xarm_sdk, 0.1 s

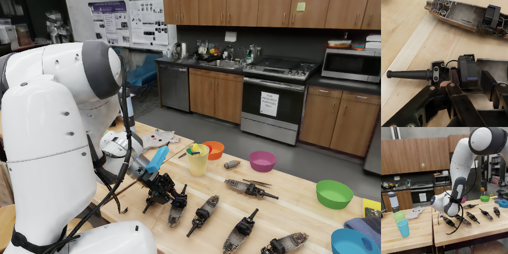R 453 140 35, 23 -67 -70, -94 -33 0, 35. Camera -125 -305 676, 76 48 -43, 52 -85 -4
arm.set_servo_cartesian([452.5, 139.8, 35.2, 179.8, -45.3, -70.7])
arm.set_gripper_position(334)

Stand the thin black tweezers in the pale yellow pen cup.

arm.set_servo_cartesian([449.4, 149.4, 54.5, 179.8, -45.6, -70.6])
arm.set_gripper_position(330)
